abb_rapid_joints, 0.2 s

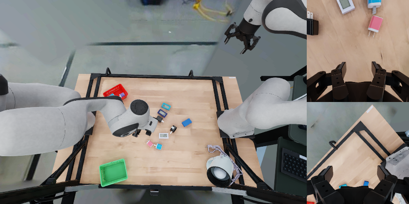R joints -37 -53 -27 -149 -22 99 38, 296 -375 397, 0 0 -100, -70 -71 0, 85. L joints -99 29 80 -155 -55 142 7, -55 100 96, -1 7 -100, -93 36 4, 51. Camera -258 30 930, 41 -1 -91, 2 -100 2
T_ROB_R: MoveAbsJ [-37.5,-53.0,-27.0,-149.1,-21.8,98.6,38.4], vmax, fine, tool0;
T_ROB_R: g_MoveTo 85.0;
T_ROB_L: MoveAbsJ [-99.0,28.6,80.2,-155.1,-55.4,142.3,7.0], vmax, fine, tool0;
T_ROB_L: g_MoveTo 51.0;

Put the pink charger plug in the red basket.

T_ROB_L: MoveAbsJ [-94.6,29.6,72.7,-149.7,-55.7,144.0,10.5], vmax, fine, tool0;
